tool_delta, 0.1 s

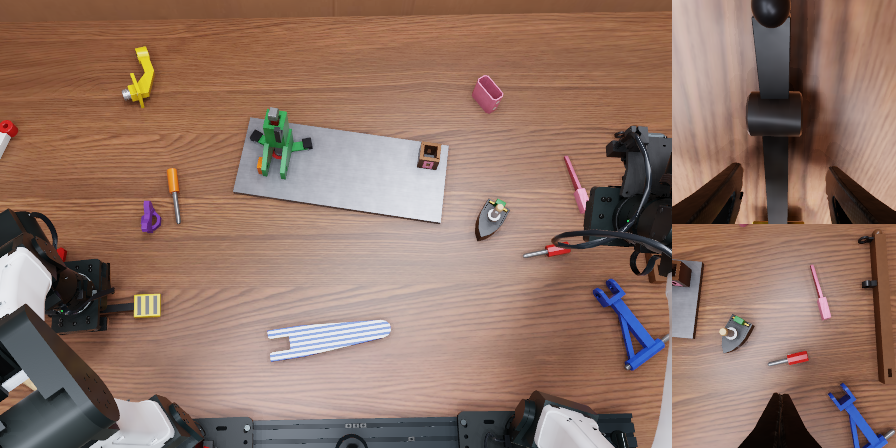R 342 679 254, 2 89 45, 100 1 -6, 0. L -363 889 171, 4 100 1, -10 -1 100, 46. Camera 912, 0 95 33, 100 0 0

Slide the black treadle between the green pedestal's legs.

R500500500500500500500 L496494504502499500499
